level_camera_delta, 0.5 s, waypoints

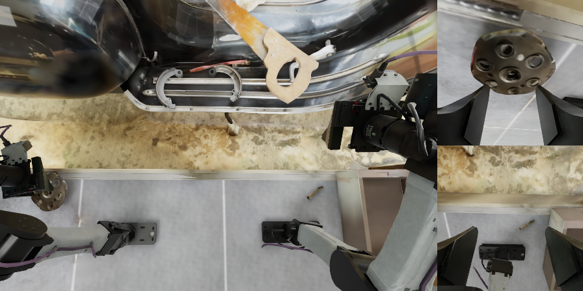R 316 503 126, -2 88 48, 100 1 2, 87. L -541 748 -1, 2 100 -1, 97 -2 25, 59. Camera 824, 4 98 19, 100 -4 0

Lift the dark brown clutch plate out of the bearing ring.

L498521500502500502499
